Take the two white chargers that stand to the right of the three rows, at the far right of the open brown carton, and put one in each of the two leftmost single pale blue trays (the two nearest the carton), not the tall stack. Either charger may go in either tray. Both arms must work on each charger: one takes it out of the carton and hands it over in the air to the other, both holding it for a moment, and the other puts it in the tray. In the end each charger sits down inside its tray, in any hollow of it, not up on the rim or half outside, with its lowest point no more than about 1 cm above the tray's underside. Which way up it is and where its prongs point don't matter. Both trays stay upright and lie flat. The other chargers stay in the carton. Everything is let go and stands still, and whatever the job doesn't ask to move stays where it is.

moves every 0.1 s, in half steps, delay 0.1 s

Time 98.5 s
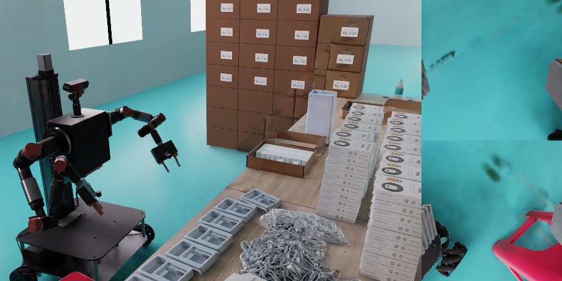C520 R369743666551586499530481406070e318743640 L444750803549577459418526449070e413700904 E500513

R506472504497494503500 L499474486505508502500
R506474504497494503500 L497476488503508503500
R507474506497496503500e537462485 L497474488503508503500
R507474506497494503500e538458481 L497474488505506502500e513524469
R506472504495492504500 L497474488505508502500e513536463
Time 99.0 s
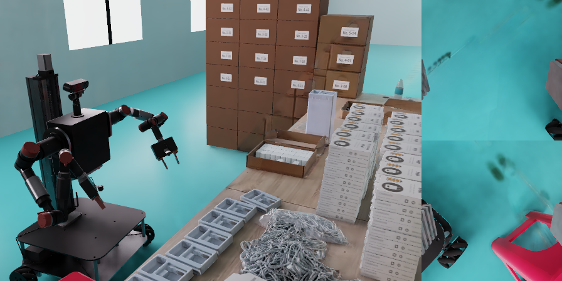C520 R371737669548588502537481409070e330734639 L443744801545580460414526456070e417698899 E500513

R506474504497496503500 L492478486504508505500
R507474506497496503500 L497476486505506502500
R507472506498494505500e529458486 L499474487505508502500e518510465
R507472506497494503500e525456482 L497474486505508502500e516514464
R505474502496494501500 L495478487505506502500
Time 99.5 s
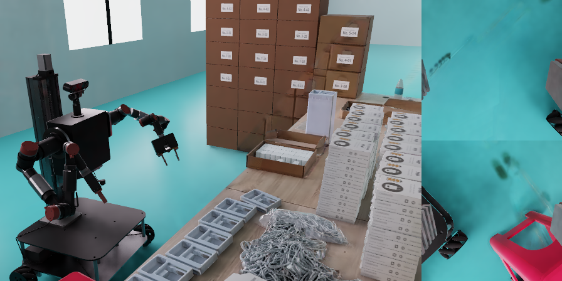C520 R372731671543590503544482412070e339726639 L442738798540583461411526463070e421702891 E500513

R506474504497494503500 L497474488505508502500
R507474506498494505500 L497472486505508502500
R506472509497494503500e522460491 L497472486505508502500e516500466
R505474507497494503500e518460486 L497476488505508502500e515504466
R505474502497494503500 L495478487503508503500
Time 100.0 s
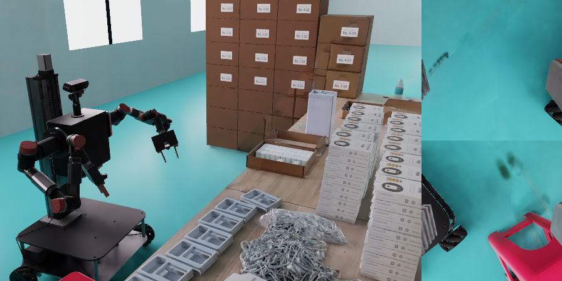C520 R373724674539592504551482416070e346717639 L442732796535586464408525470070e426700884 E500513

R506474504497494503500 L495474487505508502500
R507472506497494503500 L495472487505508502500
R507474508497496503500 L497474488505508502500
R506472504497496503500 L497474488505508502500e505480474
R507472506497494503500 L495472487505510502500e504482473
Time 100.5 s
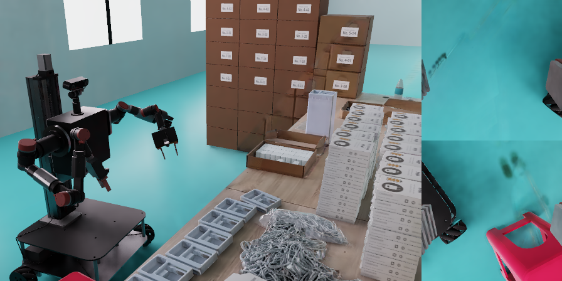C520 R375718676535594505557483420070e350710642 L441726793531589466406525477070e429694878 E500513

R507470506497494503500 L495472487506508504500
R504472505497496503500 L496474489505506502500
R504472505497494503500 L496474489505508502500
R507474506498494505500 L496474489505510502500
R507470506498494505500 L495472487505508502500e503480471
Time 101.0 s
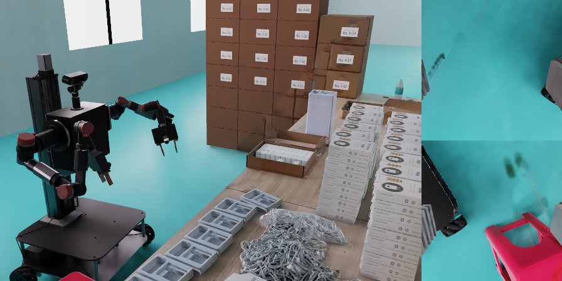C520 R376712679530595505564484425070e351703645 L441720791526591469404523485070e431688872 E500513

R507472506497494503500 L496474489505508502500e503486469
R506472504497496503500 L495474487506508504500
R504472505497496503500 L495472487506508504500
R507470506497494503500 L496472489505508502500
R507472506497494503500 L496474489505508502500
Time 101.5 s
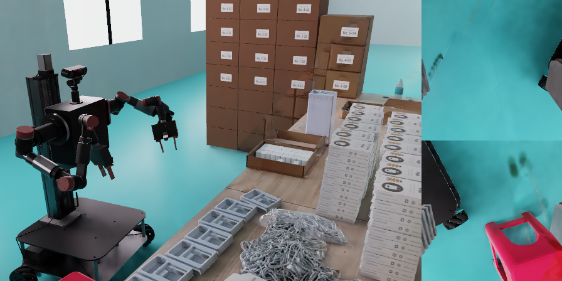C520 R378705682526596505569485429070e352695647 L440714789522594473402521493070e431682867 E500513

R505472507497496503500e511476522 L496472489505508502500e504488466
R505474507497496503500 L497474488505508502500e499488466
R506470504497494503500 L497472486505508502500
R506472504497494503500 L495474487505508502500
R507472506497494503500 L495474487505508502500
